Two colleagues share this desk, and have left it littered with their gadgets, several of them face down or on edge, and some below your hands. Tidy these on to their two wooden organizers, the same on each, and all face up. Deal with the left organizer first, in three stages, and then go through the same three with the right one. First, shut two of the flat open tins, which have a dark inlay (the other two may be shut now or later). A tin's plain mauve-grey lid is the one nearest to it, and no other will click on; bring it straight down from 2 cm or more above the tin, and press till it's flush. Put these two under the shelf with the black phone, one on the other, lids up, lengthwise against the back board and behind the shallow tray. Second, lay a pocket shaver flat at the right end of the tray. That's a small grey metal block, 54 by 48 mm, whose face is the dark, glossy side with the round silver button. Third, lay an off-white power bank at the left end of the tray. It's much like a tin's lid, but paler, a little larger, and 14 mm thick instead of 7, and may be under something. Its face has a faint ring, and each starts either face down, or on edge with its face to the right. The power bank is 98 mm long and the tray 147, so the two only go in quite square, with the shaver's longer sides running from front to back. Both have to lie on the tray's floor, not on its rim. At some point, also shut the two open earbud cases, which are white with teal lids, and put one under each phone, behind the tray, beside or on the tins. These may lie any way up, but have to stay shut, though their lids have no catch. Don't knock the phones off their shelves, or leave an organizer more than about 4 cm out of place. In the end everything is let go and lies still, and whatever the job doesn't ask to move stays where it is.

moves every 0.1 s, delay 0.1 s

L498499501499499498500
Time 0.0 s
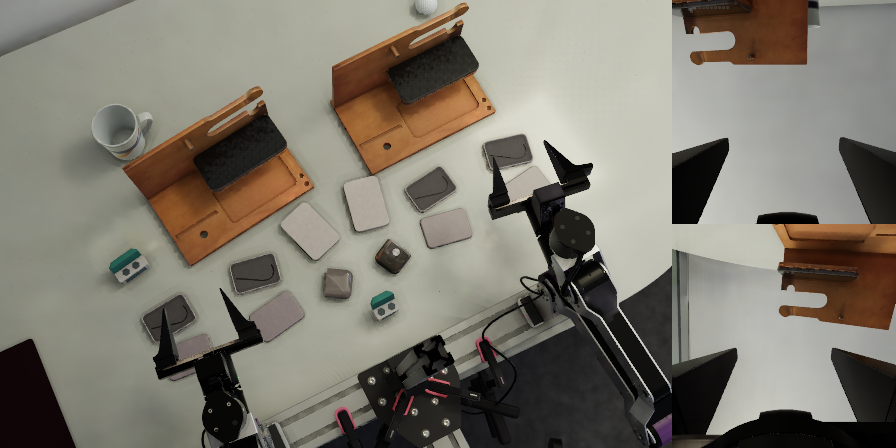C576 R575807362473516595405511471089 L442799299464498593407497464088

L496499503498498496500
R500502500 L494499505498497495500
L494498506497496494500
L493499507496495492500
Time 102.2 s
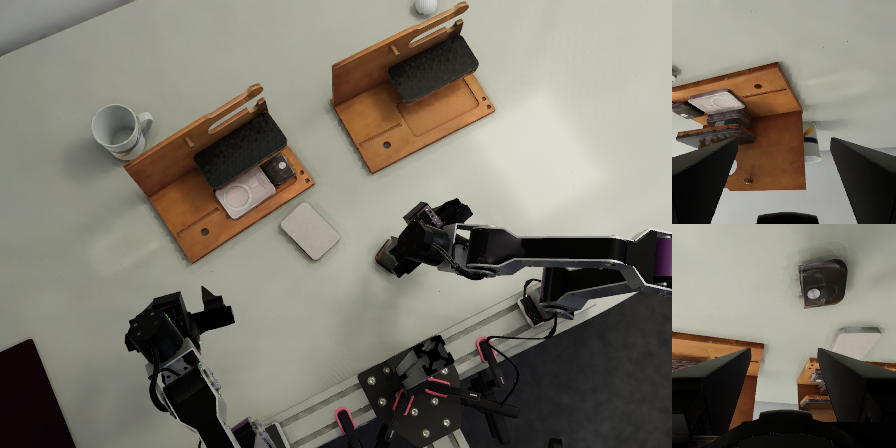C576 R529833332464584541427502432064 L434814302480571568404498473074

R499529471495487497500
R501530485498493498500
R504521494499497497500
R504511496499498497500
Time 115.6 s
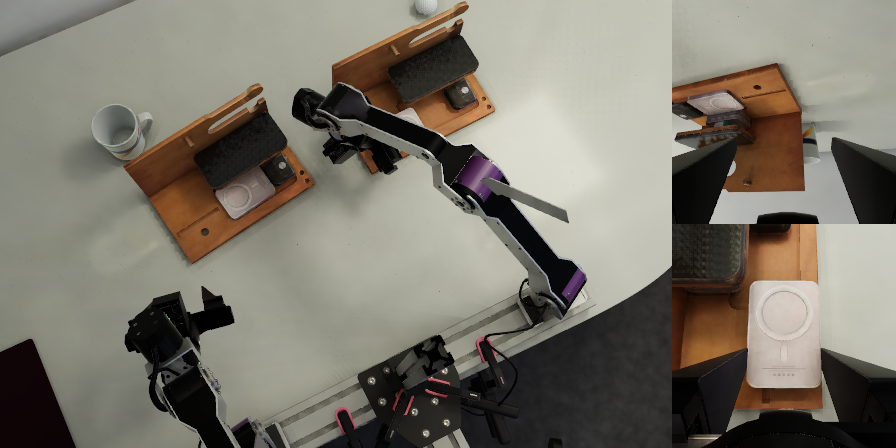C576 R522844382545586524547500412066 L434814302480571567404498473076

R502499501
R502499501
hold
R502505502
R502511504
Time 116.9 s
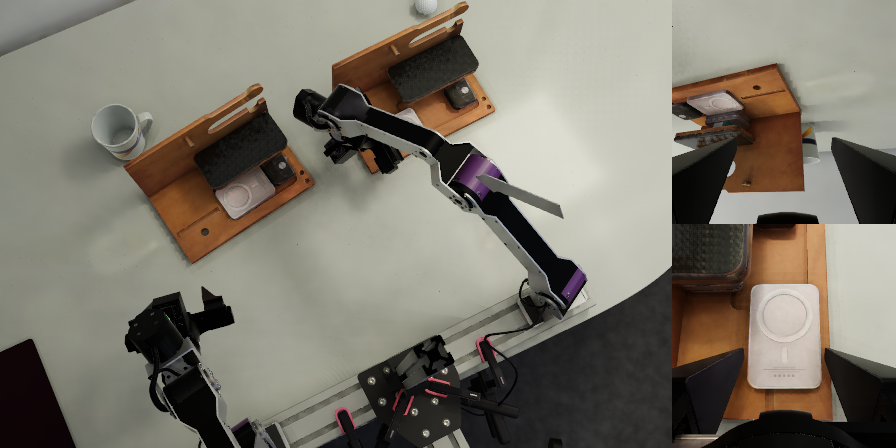C576 R523848384546585525547500412077 L434814302479571567404498473076

R502451491504514507492
R503439484509526513492
R504438480510531516487
R504444480510532517491
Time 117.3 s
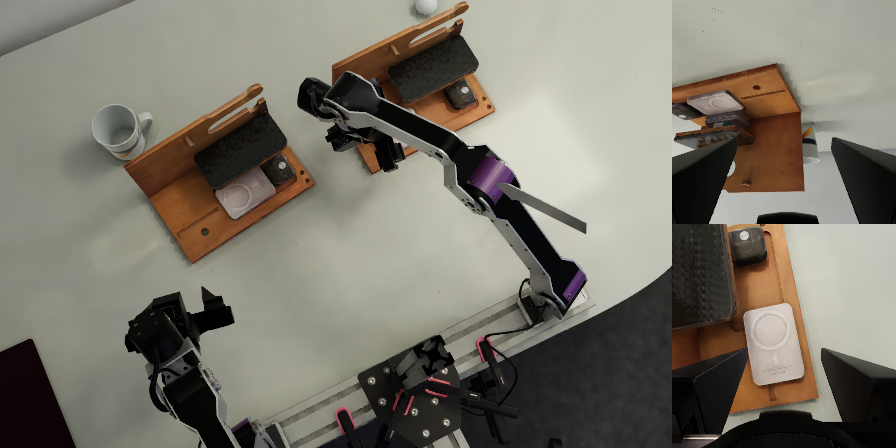C576 R525831380544588520524510403068 L434814302479571567404498473076

R503460483510533517494
R503472486510533516500
R502485488510533515500
R501494490510533515500
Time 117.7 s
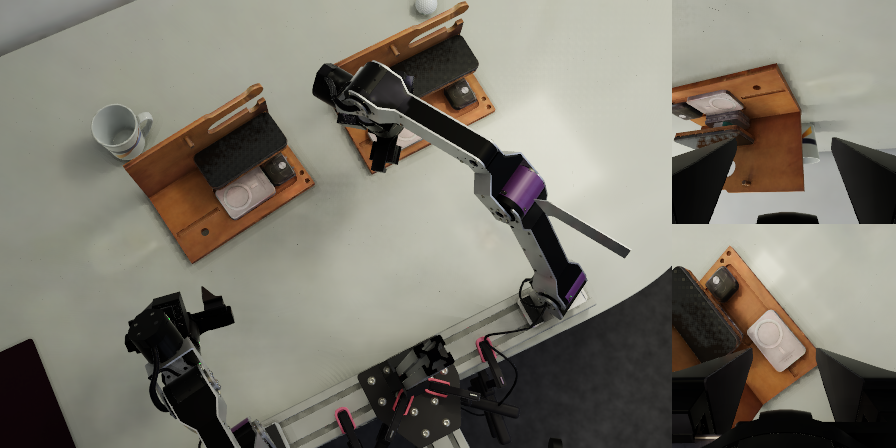C576 R527815373531594517472526407061 L434814302479571567404498473076

R501500491509534516500
R502502491509534516500
R502505493509533515500
R501511494509533515500
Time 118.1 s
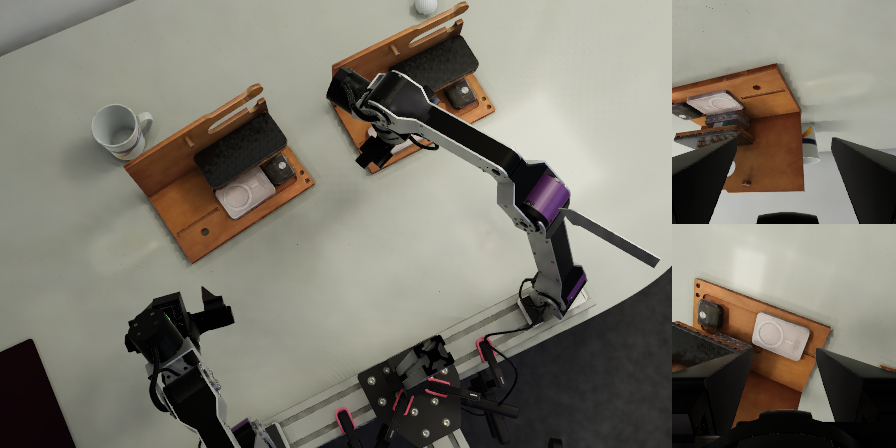C576 R527815371518597519427526437061 L434814302479571567404498473076

R499525497509533515500
R498537499509532515500
R498551502508532514500
R498561504508532513500
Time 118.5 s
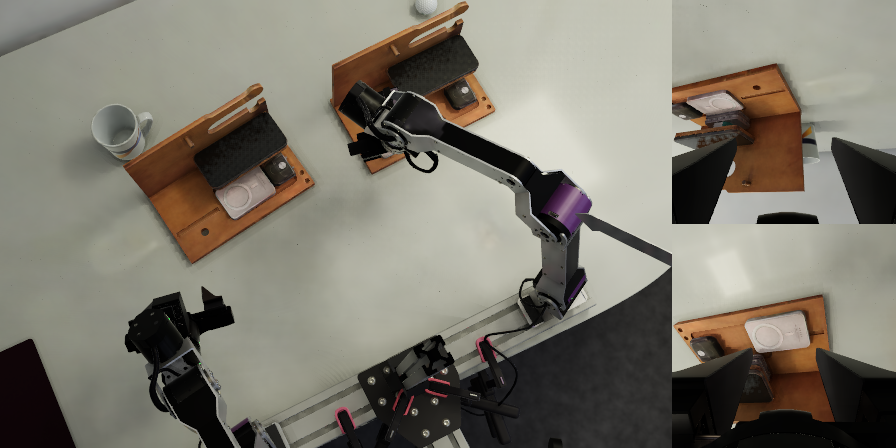C576 R525825372505596528402510483061 L434814302479571567404498473076

R501556505505521507500
R503548504501510502500
R502527503500505501500
R503512500
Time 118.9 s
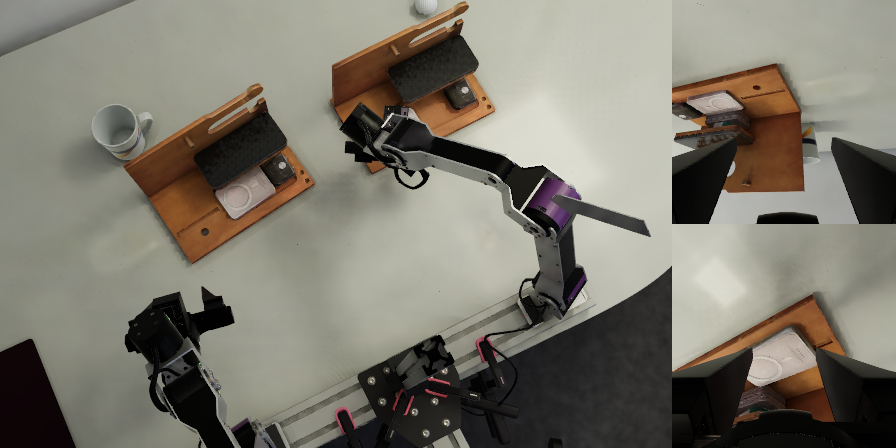C576 R524843374502594533400499509061 L434814302479571567404498473076

R503505499
hold
hold
hold
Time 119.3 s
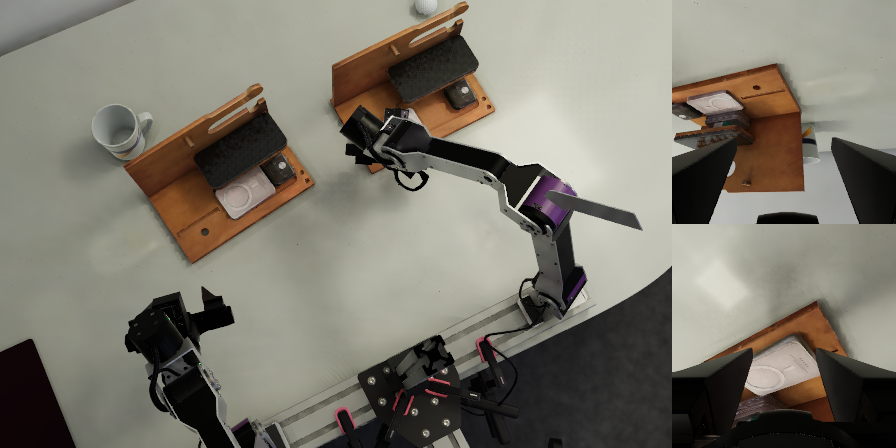C576 R524845374503594533400500509061 L434814302479571567404498473076

R501509503
R501517506
R503514510
R506510512
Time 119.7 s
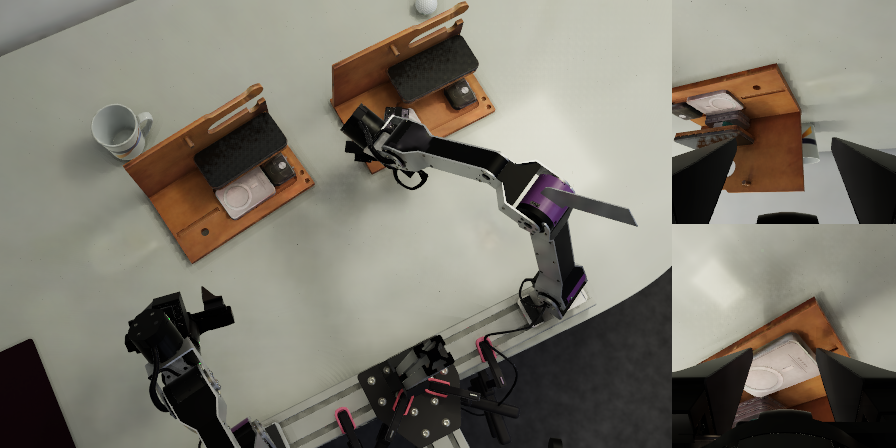C576 R524847376502594534401498511061 L434814302479571567404498473076

R506503515
R507501516
R508500515
R510501514
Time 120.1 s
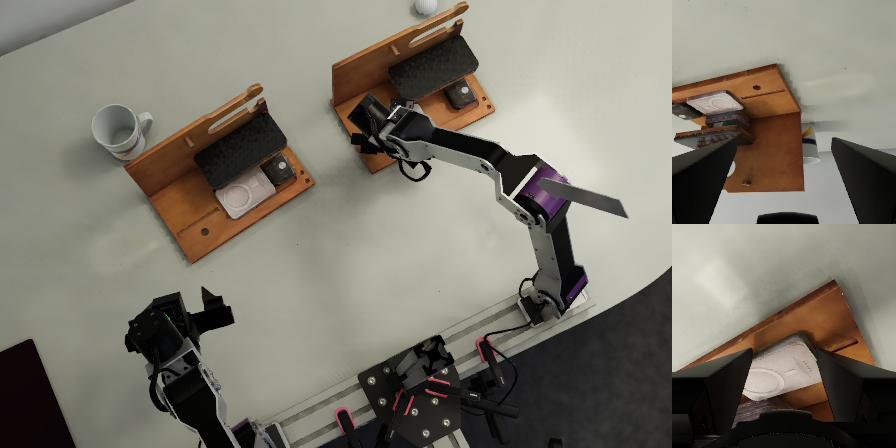C576 R527849381503594533401500511061 L434814302479571567404498473076

R512501512
R514500511
R516500510
R518501510
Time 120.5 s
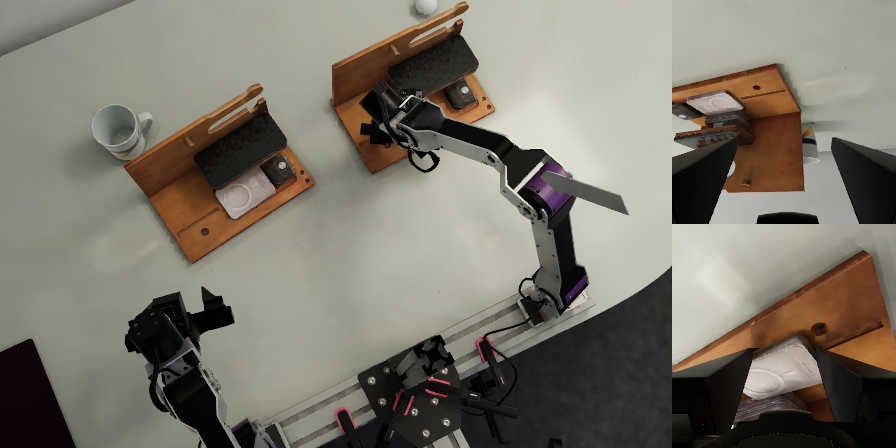C576 R532849385503594533401500510061 L434814302479571567404498473076

R517500509
R514499508
R511500506
R508500504
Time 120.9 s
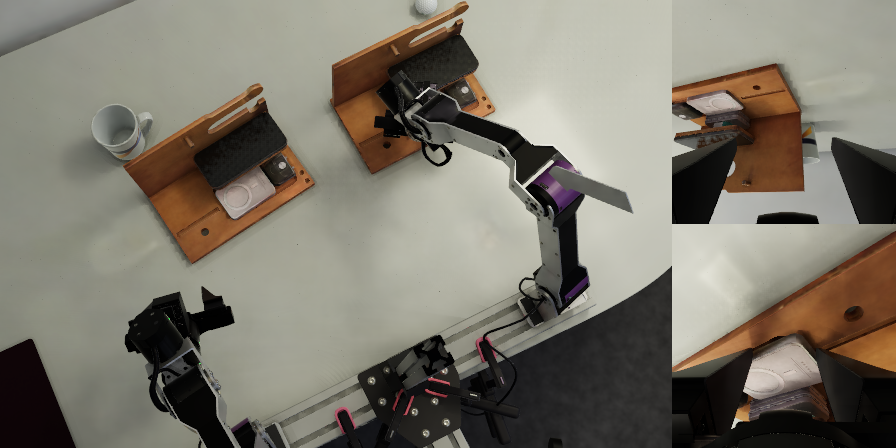C576 R538849388504594533401500511061 L434814302479571567404498473076

R507500503
R508500504
R505500502
R504499502
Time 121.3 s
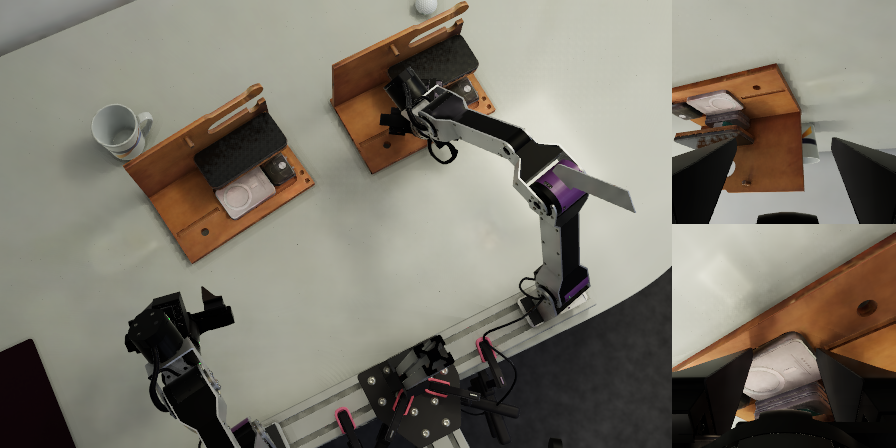C576 R540849389503594533401499510061 L434814302479571567404498473076

R504499502
R503500502
R504500502
R503499502
R503499501
hold
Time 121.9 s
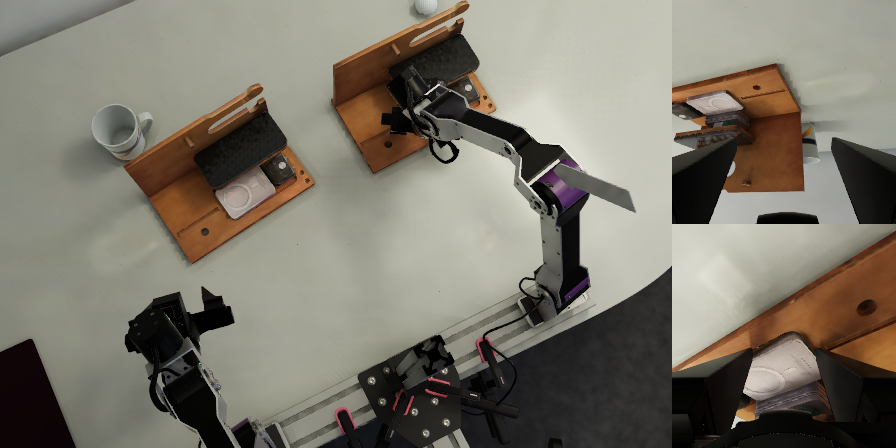C576 R540849390503594533401499510061 L434814302479571567404498473076

hold
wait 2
R500500494
R499499488
R498493484
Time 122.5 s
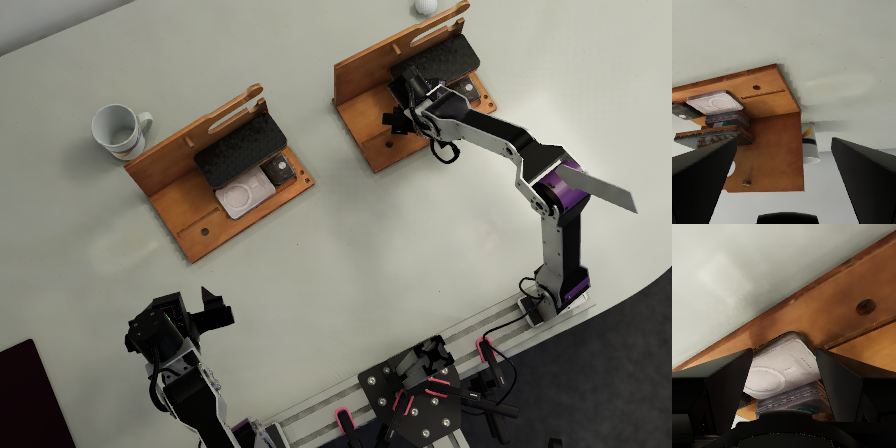C576 R541849389503594533401499511061 L434814302479571567404498473076

R495487483
R495469481500498501500
R495454479501496501500
R501445479506491503510
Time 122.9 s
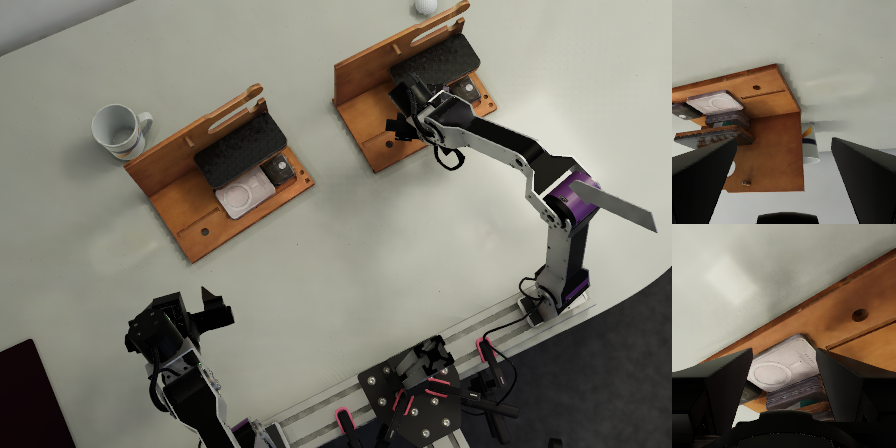C576 R543842383505594533401502511061 L434814302479571567404498473076

R504442480510486505510
R511452476511483505511
R514463475512483505506
R515476474512482506500
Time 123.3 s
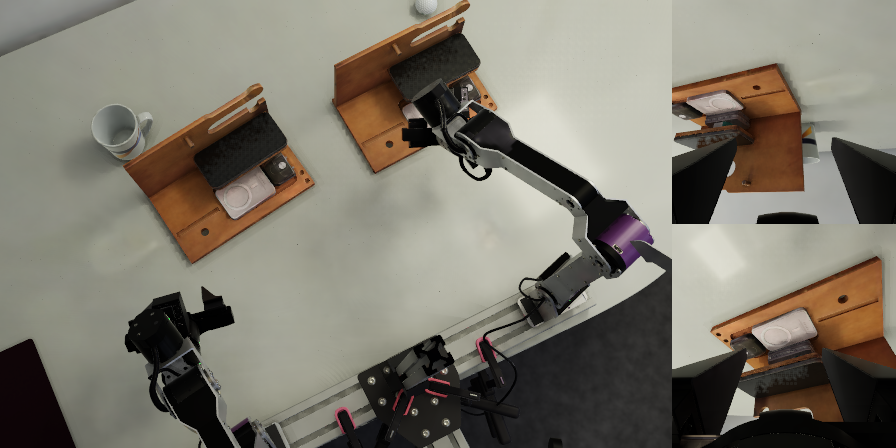C576 R547823377496589545400499493073 L434814302479571567404498473076

R515483474513482506500
R517489474512482506500
R517493474512482506500
R517497475512483506500
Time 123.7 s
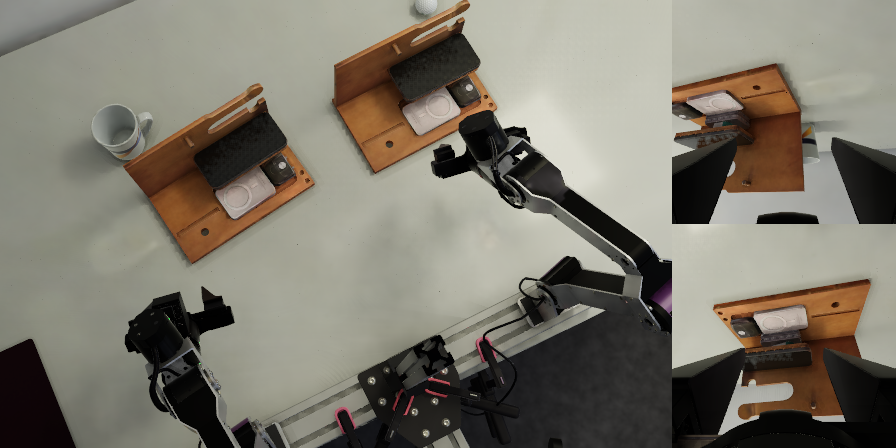C576 R554817368479580556406498467074 L434814302479571567404498473076

R516500476512483506500
R514502480510486505500
R512503484509489505500
R507502488507492504500
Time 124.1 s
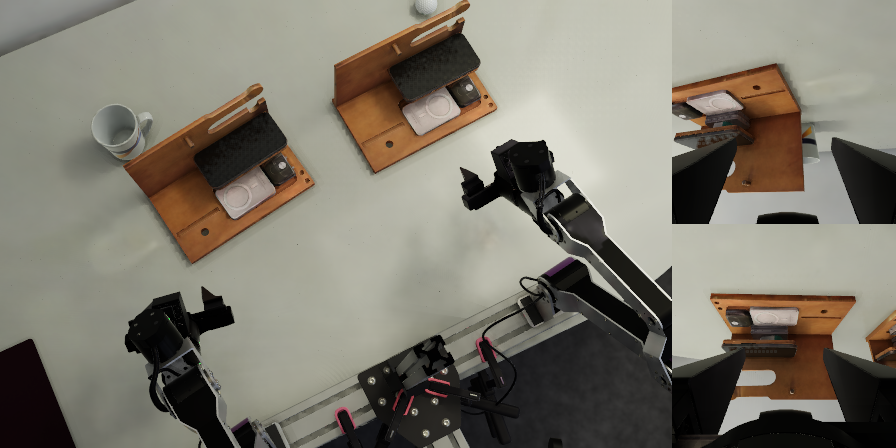C576 R561817360463570561415500448074 L434814302479571567404498473076

R505502491505494503500
R500501494502496502500
R498500497
R496500497
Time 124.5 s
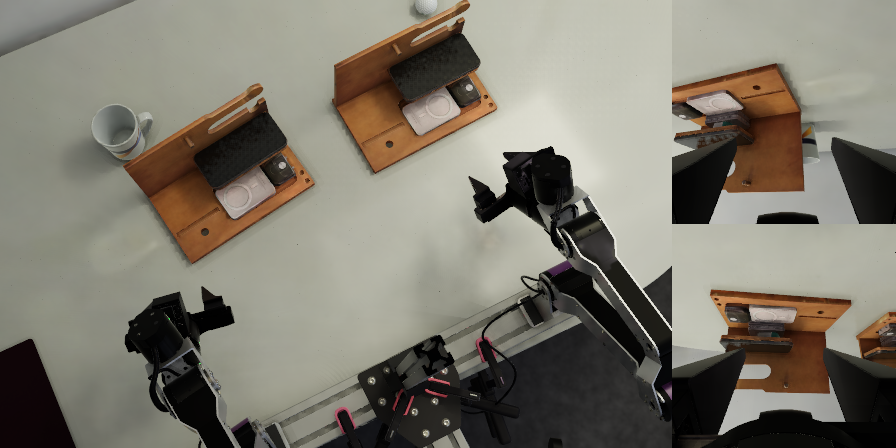C576 R563818358458566563418502443074 L434814302479571567404498473076

R496500497
R496500498
R495500498
R496500498
R498501499
R498500499
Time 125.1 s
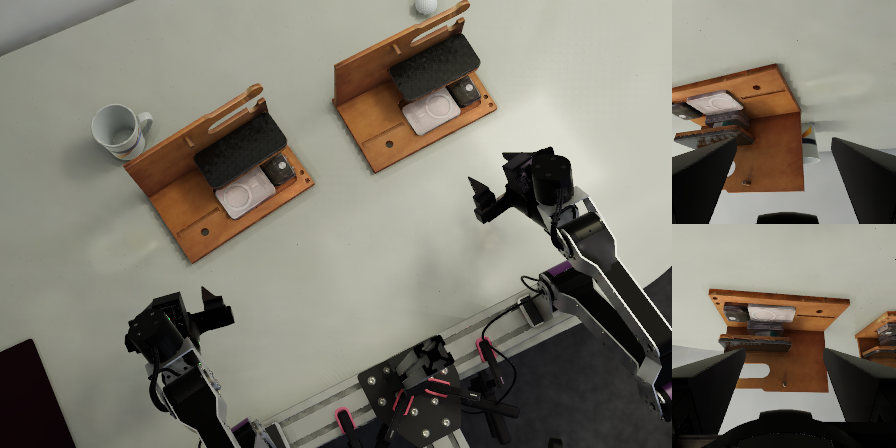C576 R563818358457565562418501443074 L434814302479571567404498473076

hold
hold
hold
hold
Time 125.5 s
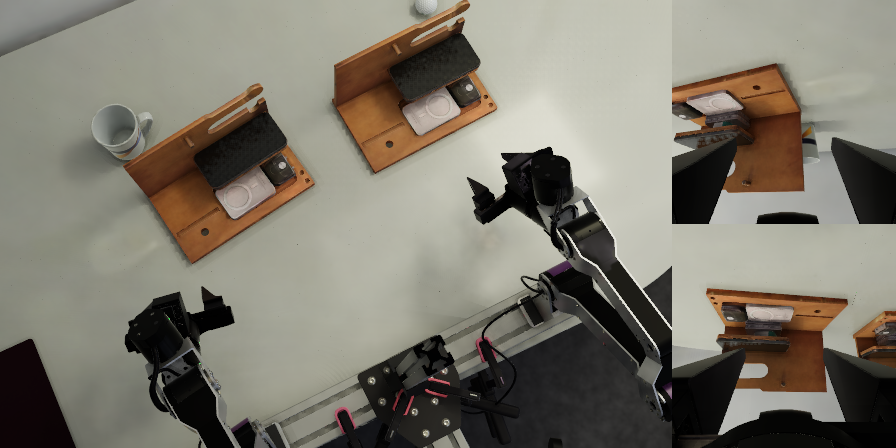C576 R563818358457565562418501442074 L434814302479571567404498473076

hold
hold
hold
hold
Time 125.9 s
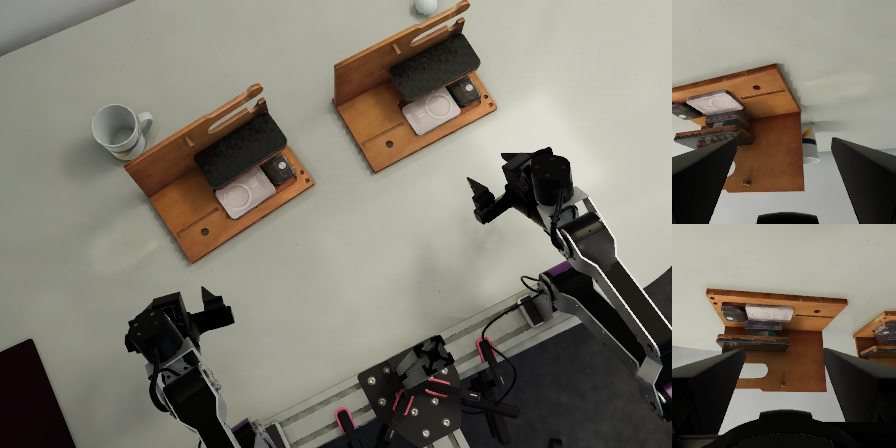C576 R563818358457565562418501442074 L434814302479571567404498473076

hold
hold
hold
hold
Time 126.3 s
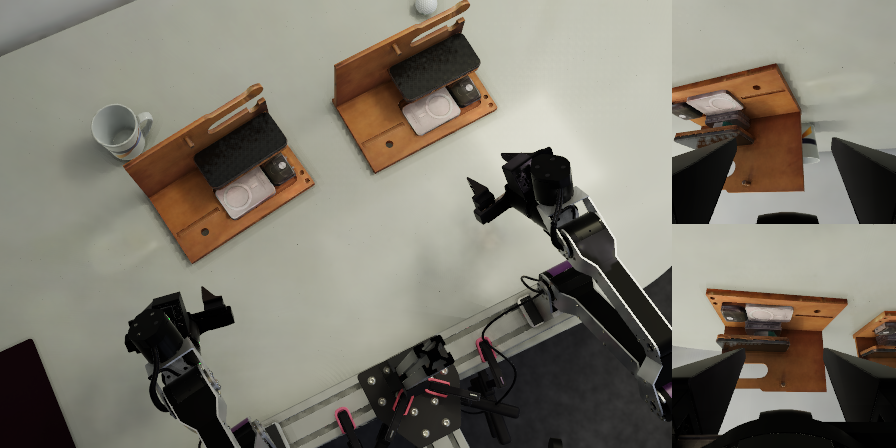C576 R563818358457565562418501442074 L434814302479571567404498473076

hold
hold
hold
hold
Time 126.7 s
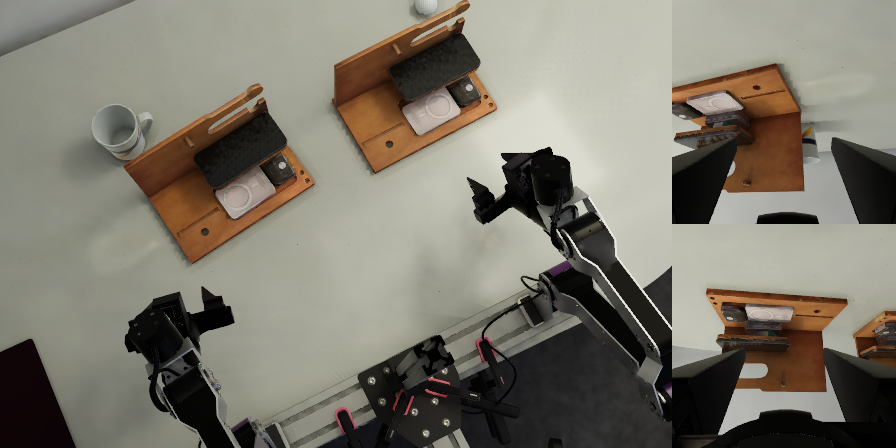C576 R563818358457565562418501442074 L434814302479571567404498473076

done
